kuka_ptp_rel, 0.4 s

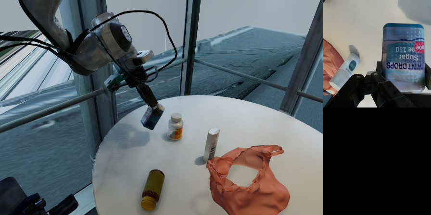R joints 24 27 -11 -114 -40 138 73, 633 57 122, 23 -45 -86, 50 82 -30, 60. Camera 143 -384 532, 66 55 -52, 66 -75 4

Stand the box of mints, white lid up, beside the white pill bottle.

PTP_REL {A1 11.03, A2 8.95, A3 -6.75, A4 8.51, A5 -7.42, A6 -7.76, A7 29.55}
GRIP(19.5)
